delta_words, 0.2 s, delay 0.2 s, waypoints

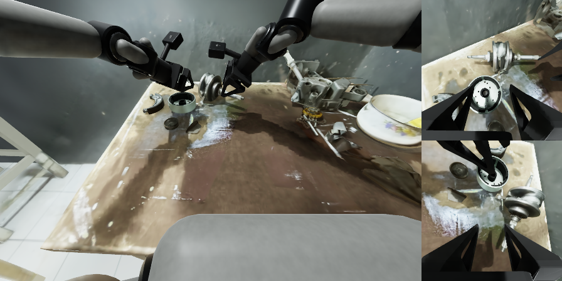R 46 231 468, -50 82 27, 13 -24 96, 50. L -95 222 497, 44 61 66, 83 1 -56, 71. Base. Camera 338, 0 71 70, 100 1 0

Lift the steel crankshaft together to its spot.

R right 25 up 5 away 5 tipnear 6 cw 13 tipleft 6 open 1 L right 25 down 5 away 10 cw 1 open 1 B500500500
